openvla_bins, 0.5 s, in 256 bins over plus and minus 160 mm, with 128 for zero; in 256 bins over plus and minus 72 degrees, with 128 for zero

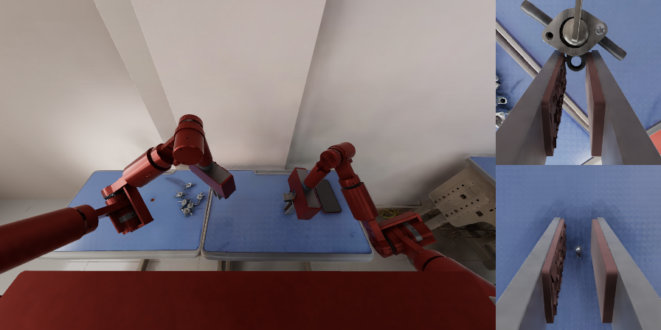R 158 181 674, -22 66 72, -5 -75 66, 14. L -104 105 596, 6 62 78, 75 48 -44, 10. Base. Head 0 48. Camera 637, 0 -67 -74

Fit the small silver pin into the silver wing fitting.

128 128 129 128 128 128 0 128 128 128 128 128 128 0 128 128 128 128 128
